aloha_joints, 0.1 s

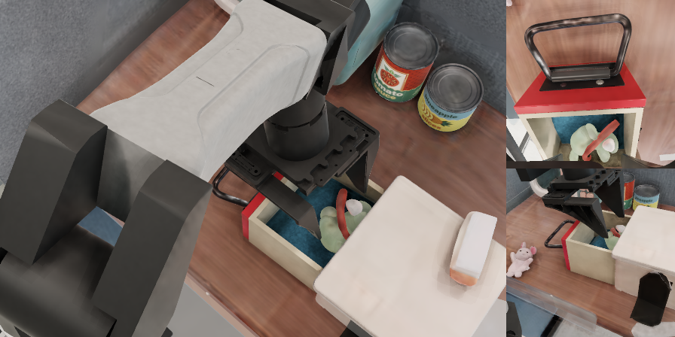R joints 10 101 72 -64 12 -76, 297 -23 101, -2 -21 -98, 100 -5 -1, 66. Camera 70 -109 770, 28 25 -93, 66 -75 0
[0.182, 1.758, 1.253, -1.126, 0.205, -1.334, 0.89]

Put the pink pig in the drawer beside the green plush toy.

[0.249, 1.675, 1.254, -1.185, 0.118, -1.061, 0.88]
